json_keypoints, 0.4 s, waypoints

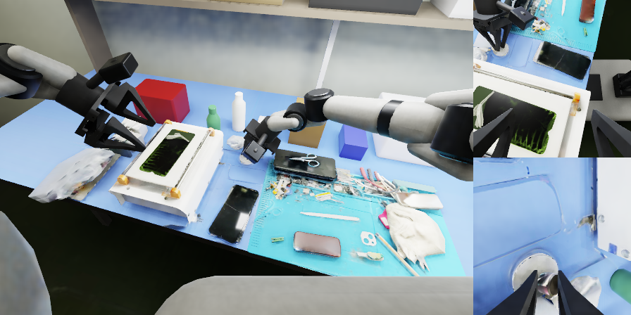R 557 30 27, 6 49 -87, 39 79 48, 18. L 402 232 233, 1 -70 -71, -100 0 -1, 70. Base. Camera 65 60 511, 70 0 -71, 0 -100 0
{"right": {"points": [548.9, -29.2, 131.6, 549.1, 14.8, 18.4, 563.9, 44.7, 36.4]}, "left": {"points": [401.6, 316.3, 317.7, 357.5, 231.8, 232.2, 447.1, 231.8, 232.9]}, "base": [0.0, 0.0, 0.000]}

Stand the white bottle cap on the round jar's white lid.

{"right": {"points": [550.5, -29.6, 127.0, 551.1, 16.3, 14.8, 564.6, 43.6, 31.4]}, "left": {"points": [401.5, 316.3, 317.7, 357.1, 231.6, 232.2, 447.6, 231.7, 233.0]}}
